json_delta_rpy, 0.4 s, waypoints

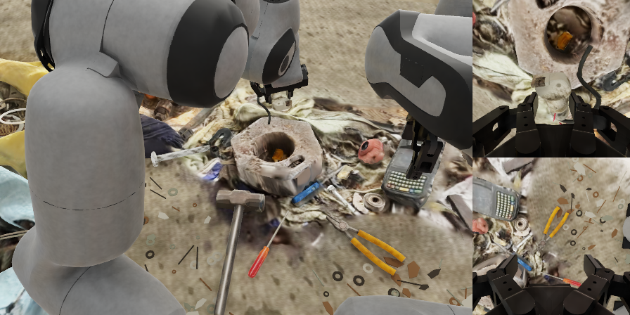R 337 -211 314, 2 -1 -100, -100 0 -2, 85. L 616 39 182, 30 -5 -95, -34 93 -15, 40. Camera -196 -8 850, 66 12 -74, 18 -98 0

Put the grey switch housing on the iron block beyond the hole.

{"right": {"position": {"x": 0.0, "y": 0.0, "z": -0.1}}, "left": {"position": {"x": 21.1, "y": -6.6, "z": -55.2}, "rotation": {"roll": -0.1, "pitch": -0.7, "yaw": -0.1}}}
